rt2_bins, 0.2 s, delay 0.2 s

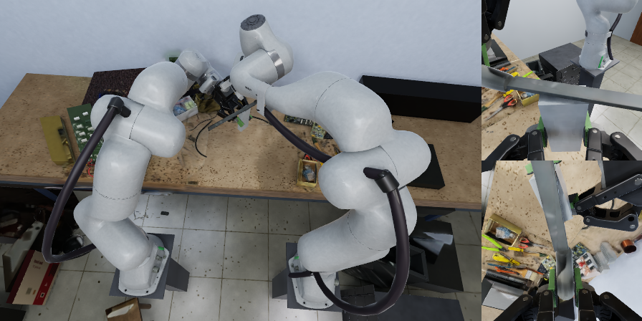R 533 -102 352, 14 -19 -97, 85 53 1, 23. L 470 -31 290, -60 -71 -35, -78 63 5, 42. Camera -175 -32 1109, 49 1 -87, 6 -100 2

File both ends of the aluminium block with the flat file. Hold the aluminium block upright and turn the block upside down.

0 135 106 128 127 127 118 255 128 128 128 128 128 128 249
